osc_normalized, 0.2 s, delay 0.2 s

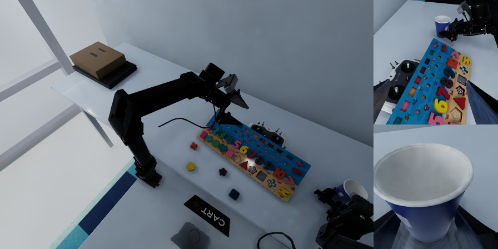R 343 -392 30, 93 -19 -33, -20 -98 0, 60. L 320 63 221, 12 -93 -35, -99 -14 3, 87. Camera -124 14 714, 49 32 -81, 56 -83 1

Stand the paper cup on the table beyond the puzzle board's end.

[0.000, 0.000, -0.002, 0.000, 0.000, 0.000, -0.26, 0.000, 0.000, 0.000, 0.000, 0.000, 0.000, -1.00]
